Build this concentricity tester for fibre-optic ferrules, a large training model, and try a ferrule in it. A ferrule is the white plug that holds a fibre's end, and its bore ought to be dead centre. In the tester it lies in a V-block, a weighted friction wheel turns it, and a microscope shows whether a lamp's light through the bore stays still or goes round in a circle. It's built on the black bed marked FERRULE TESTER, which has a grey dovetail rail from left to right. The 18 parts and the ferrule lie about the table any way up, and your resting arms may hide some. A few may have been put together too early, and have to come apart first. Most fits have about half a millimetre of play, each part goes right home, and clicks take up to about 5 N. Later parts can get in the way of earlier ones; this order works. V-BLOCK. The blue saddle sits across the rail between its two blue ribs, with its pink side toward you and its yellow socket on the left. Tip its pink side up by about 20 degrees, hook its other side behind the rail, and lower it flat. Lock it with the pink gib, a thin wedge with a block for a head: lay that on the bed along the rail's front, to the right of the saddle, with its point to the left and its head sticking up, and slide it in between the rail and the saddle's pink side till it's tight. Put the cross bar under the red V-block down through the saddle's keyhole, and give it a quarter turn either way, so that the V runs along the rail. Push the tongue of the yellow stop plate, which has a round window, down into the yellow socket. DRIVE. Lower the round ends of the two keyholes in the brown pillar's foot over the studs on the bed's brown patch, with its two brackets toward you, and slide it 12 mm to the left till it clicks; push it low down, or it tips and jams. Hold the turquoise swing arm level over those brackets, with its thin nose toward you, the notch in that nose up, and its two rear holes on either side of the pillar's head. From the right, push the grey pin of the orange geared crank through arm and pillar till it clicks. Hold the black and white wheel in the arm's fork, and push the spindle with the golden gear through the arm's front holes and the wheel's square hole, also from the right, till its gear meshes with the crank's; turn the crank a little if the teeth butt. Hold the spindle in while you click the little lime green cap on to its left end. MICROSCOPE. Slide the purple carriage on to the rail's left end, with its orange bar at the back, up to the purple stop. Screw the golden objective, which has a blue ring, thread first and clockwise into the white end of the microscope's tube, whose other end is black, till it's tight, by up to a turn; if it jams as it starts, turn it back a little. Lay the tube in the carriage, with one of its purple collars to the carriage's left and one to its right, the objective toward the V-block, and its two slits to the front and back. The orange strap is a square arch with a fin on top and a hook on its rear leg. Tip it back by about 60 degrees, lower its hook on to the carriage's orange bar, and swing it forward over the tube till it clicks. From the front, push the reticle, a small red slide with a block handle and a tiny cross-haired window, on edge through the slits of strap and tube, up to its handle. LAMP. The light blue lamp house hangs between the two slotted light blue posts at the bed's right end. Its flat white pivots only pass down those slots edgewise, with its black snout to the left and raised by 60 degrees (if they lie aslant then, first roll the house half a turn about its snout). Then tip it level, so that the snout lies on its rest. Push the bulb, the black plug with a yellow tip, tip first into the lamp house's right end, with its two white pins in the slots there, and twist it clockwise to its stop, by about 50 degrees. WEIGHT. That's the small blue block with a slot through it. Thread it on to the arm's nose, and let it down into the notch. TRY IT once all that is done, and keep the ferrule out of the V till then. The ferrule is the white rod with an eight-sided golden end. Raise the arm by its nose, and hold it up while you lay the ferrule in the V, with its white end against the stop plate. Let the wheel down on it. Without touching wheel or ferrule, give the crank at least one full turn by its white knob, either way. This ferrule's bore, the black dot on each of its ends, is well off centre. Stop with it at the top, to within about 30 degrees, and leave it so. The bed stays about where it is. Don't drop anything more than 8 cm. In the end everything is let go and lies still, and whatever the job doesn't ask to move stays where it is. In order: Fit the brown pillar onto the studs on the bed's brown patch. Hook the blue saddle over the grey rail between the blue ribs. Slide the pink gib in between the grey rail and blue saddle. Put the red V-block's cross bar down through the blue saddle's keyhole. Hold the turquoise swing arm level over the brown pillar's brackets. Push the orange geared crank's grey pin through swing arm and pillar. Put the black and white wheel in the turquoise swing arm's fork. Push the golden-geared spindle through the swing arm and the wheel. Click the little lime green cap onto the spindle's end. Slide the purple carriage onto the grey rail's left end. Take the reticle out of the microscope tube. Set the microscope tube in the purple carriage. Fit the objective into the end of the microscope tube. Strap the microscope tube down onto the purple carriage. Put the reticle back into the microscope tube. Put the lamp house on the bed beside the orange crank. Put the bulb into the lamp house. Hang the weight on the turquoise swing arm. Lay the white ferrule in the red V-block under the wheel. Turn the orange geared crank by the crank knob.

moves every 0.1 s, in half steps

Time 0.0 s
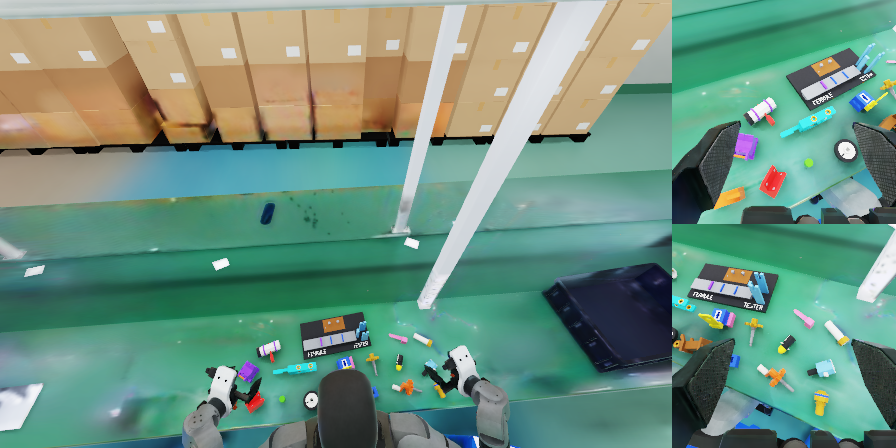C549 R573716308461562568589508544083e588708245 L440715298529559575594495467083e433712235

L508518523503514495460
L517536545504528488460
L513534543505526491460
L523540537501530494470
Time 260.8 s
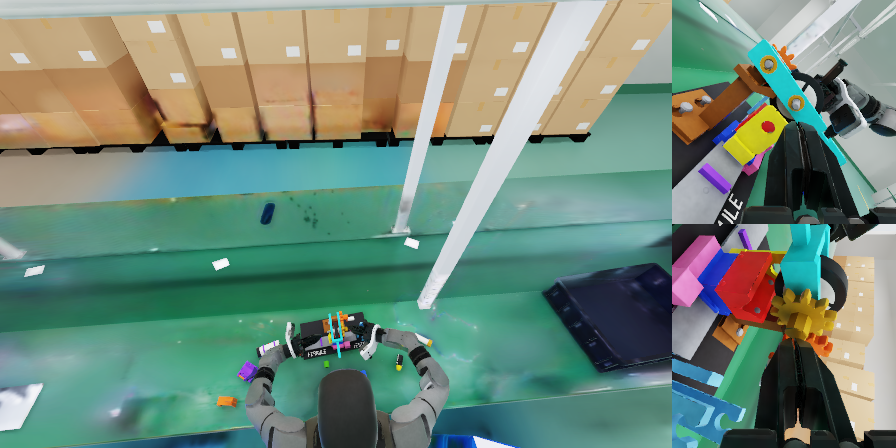C549 R511757345412534534468406510000e571726294 L487757339592493539521424438000e446734283

L501494510
L501492507
L499492506
L497494505
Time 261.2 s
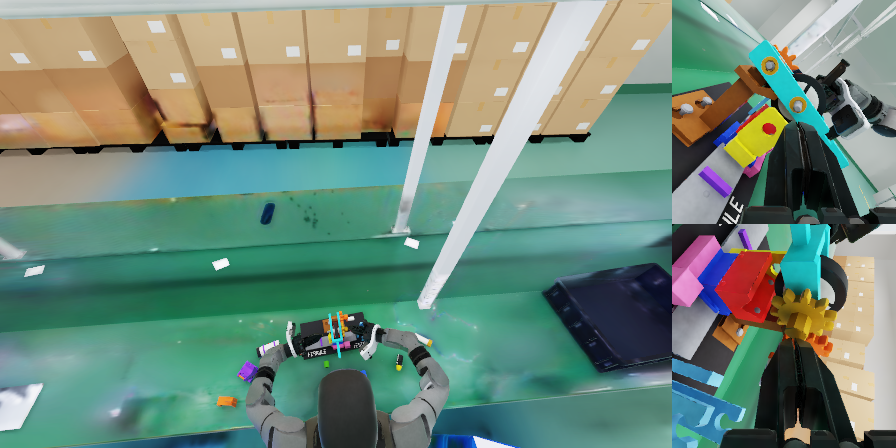C549 R511757345412534534467406510000e571726294 L488757339592494539521424438000e446734283

L497492505
L497492505
L497494505
L498494504
L496496503
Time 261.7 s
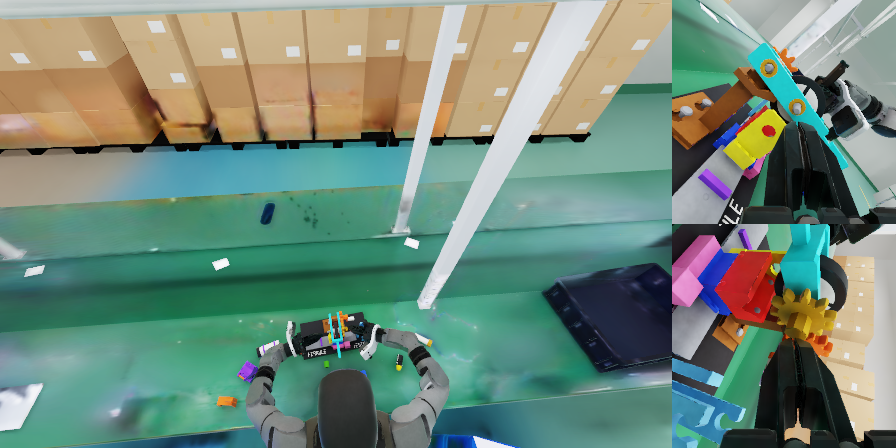C549 R511757345412534534468406510000e571726294 L488756339592493539521425438000e446734283

L496496503
L496498503
hold
L504498502
L508498502
L512498502
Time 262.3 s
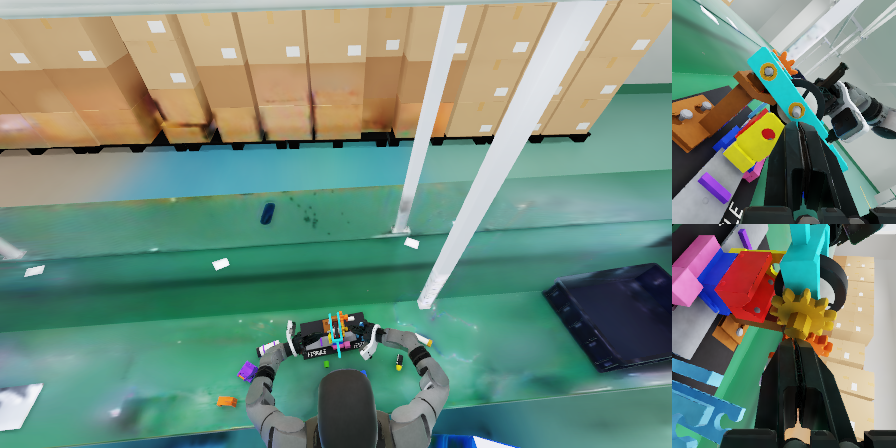C549 R511757345412534534468406510000e571726294 L488756340592493540522425438000e446734283

L512500502
L515498501
L515500501
L515498501
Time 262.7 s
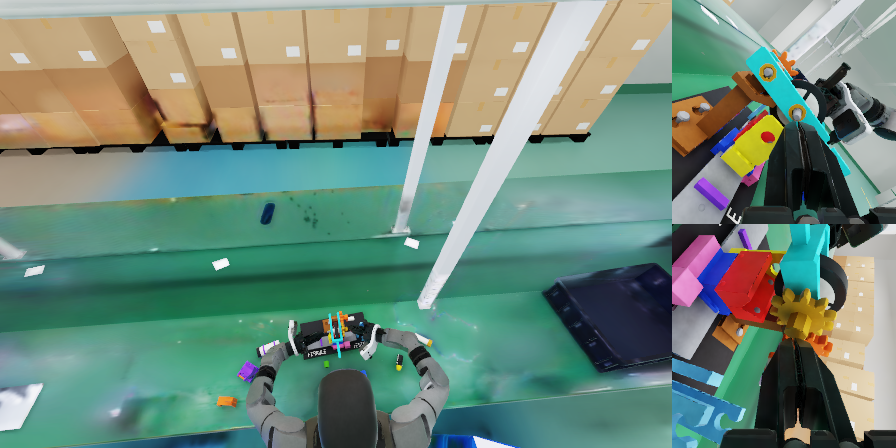C549 R511757345412534534468406510000e571726294 L489756340591494540522425438000e447734283

L515500501
L514498499501502498500
L515496497502504496500
L514494496
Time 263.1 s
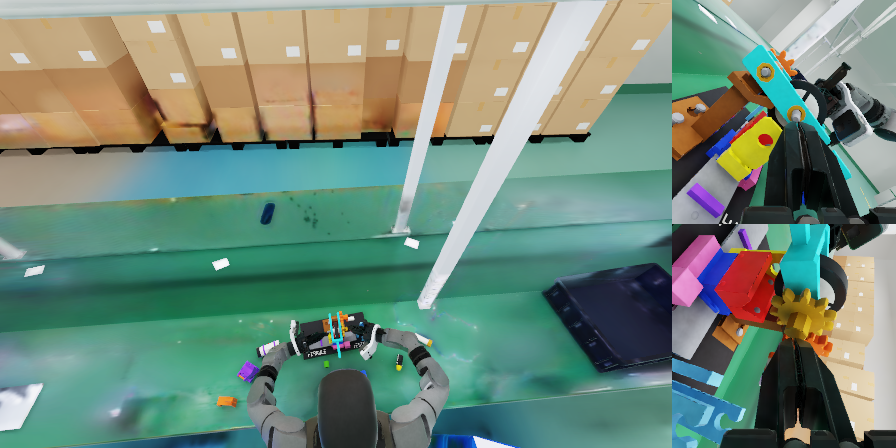C549 R511757345412534534468406510000e571726294 L491756340592493539521425437000e447734283

L514496496
L509496496
L505500498
L496504500
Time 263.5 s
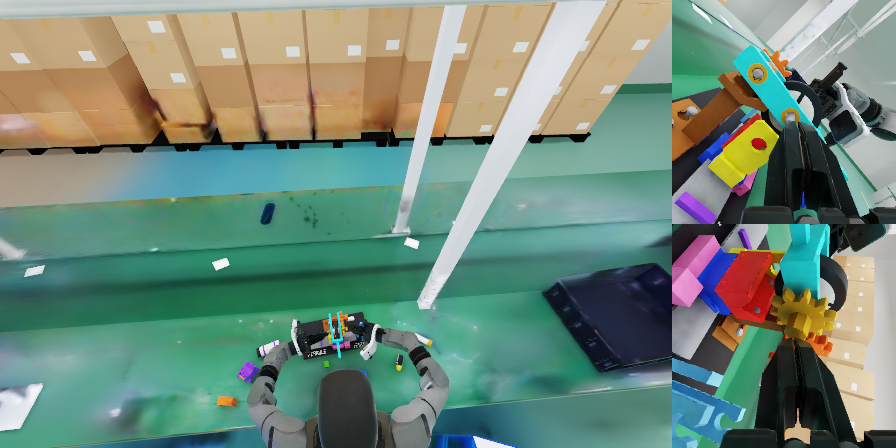C549 R511757345412534534468406510000e571726294 L492755340592492538520425437000e447734283

L487508502499496502500
L488508501
L490504497
L488502498
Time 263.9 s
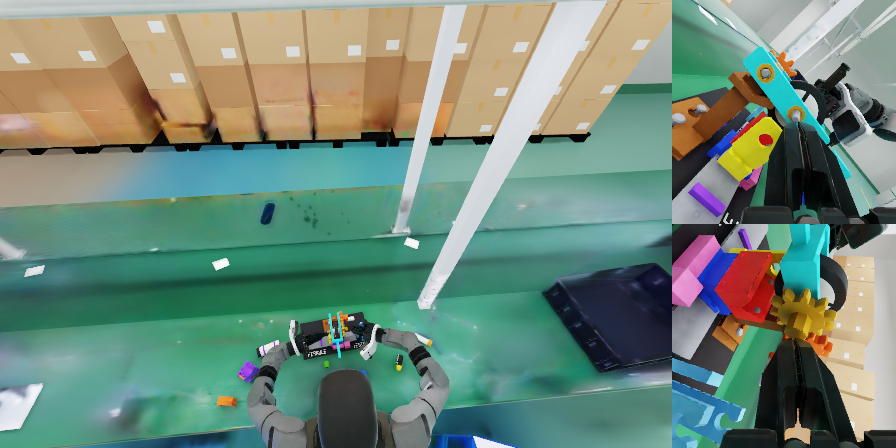C549 R511757345412534534468406510000e571726294 L490756340591493540521425437000e447734283

L490502497
L488504496
L488502496
L487504495
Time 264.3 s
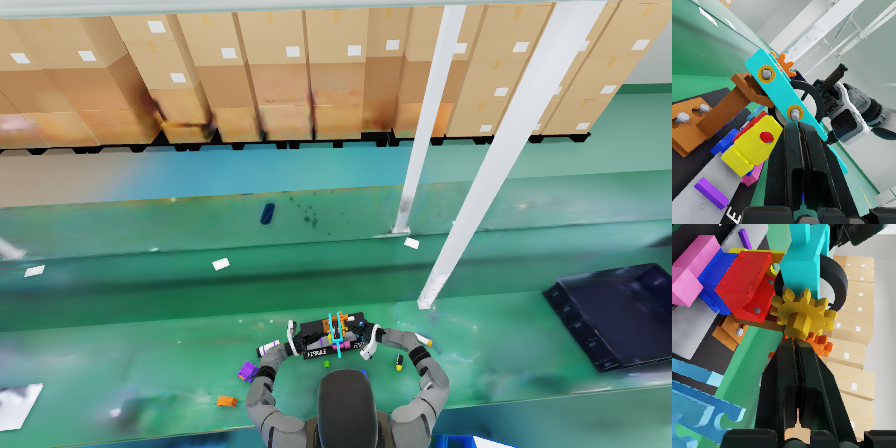C549 R511757345412534534468406510000e571726294 L488756340591492540521425437000e447734283

L488504493
L489504494
L493504496
L497504496
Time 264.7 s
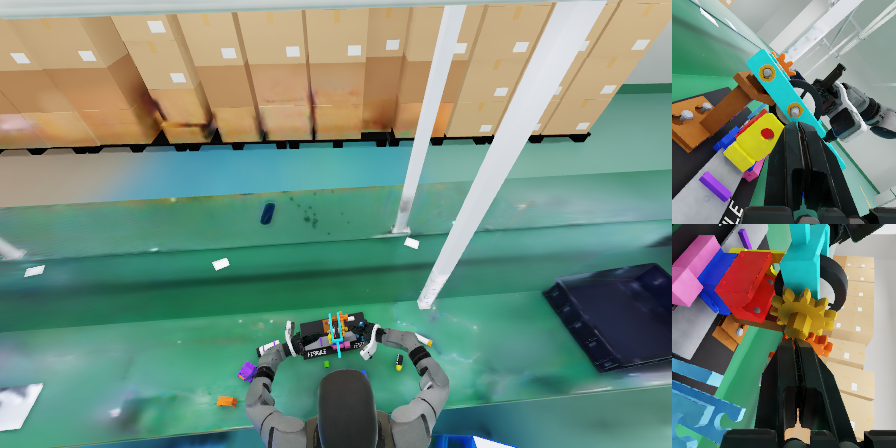C549 R511757345412534534468406510000e571726294 L487756340591492540521425437000e446733283

L497504496
L499504497
L499504497
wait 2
L487494502503498515534
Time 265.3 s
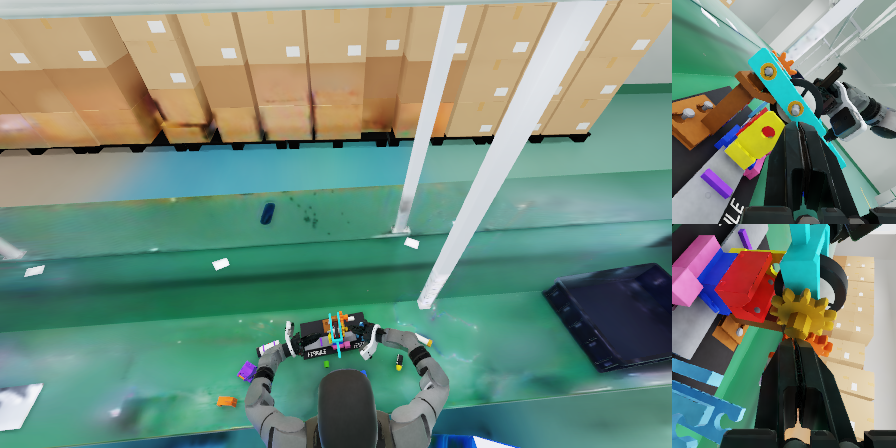C549 R511757345412534534468406510000e571726294 L486756339591493540522425437005e445733282

L475486505510494528534
L470482502513492539525
L473480499512492541506
L472478496511492542500
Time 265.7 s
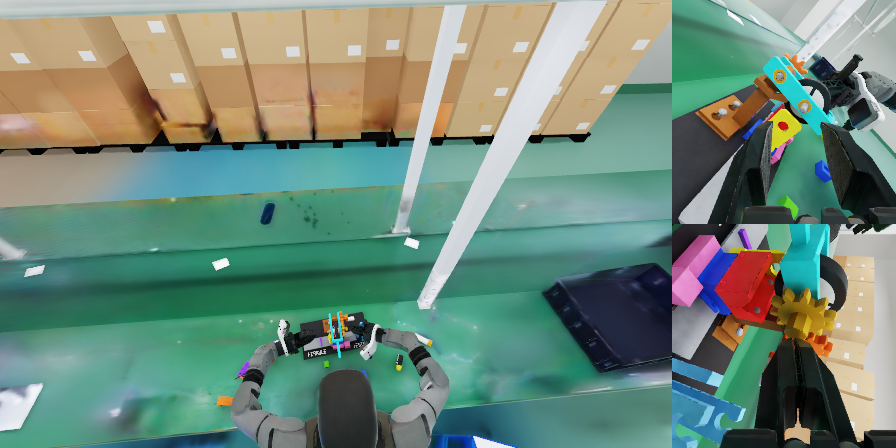C549 R511757345412534534468406510000e571726294 L480754340588511545541436435034e438727278

L473476495511492542500
L473478490509492541500
L472478489509492541500
L473474488509490541500
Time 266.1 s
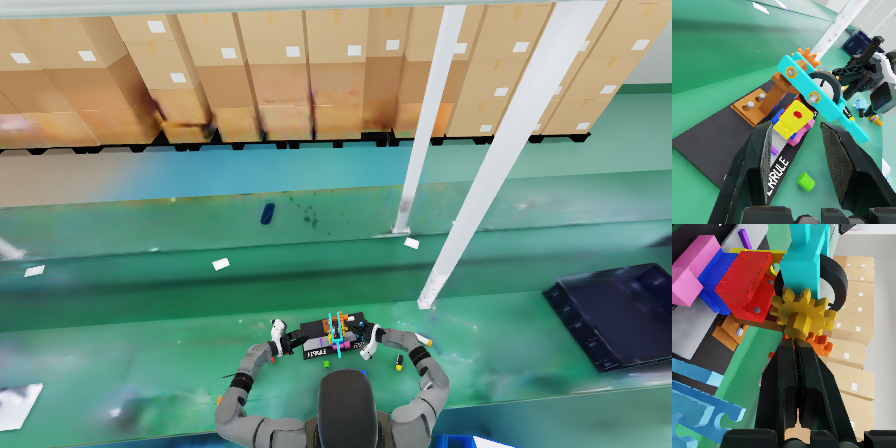C549 R511757345412534534468406510000e571726294 L474751338580531551559453435034e432718272

L472472485511488542500
L475468480512488541500
L477464479513488539500
L480458478514486537500e492434460
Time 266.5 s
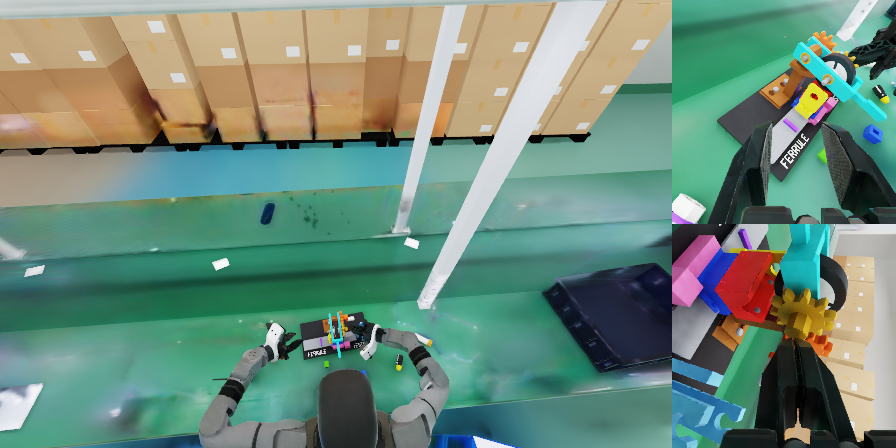C549 R511757345412534534468406510000e571726294 L468747333566548558574474438034e428706265

L481458476516486538500e500422462
L479454480519486537500
L478450486520484538500
L489464494514488521500
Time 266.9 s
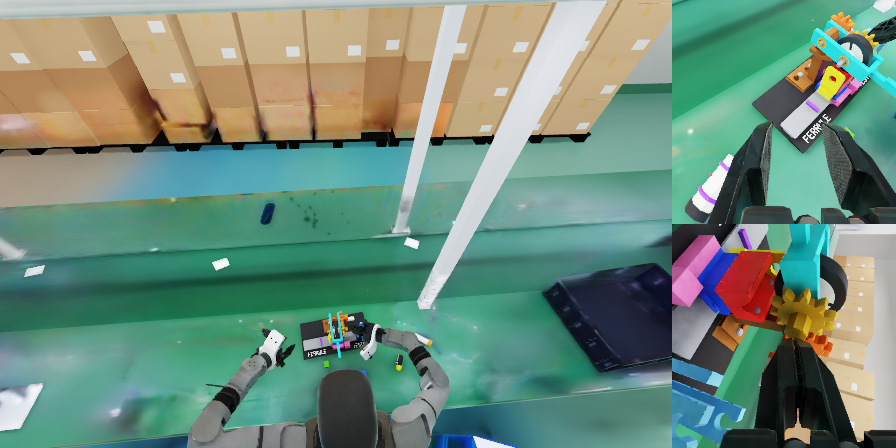C549 R511757345412534534468406510000e571726294 L463741328547558566582498443034e430691260

L501478503509494505500
L500494504505496496500
L494500503
L495502502
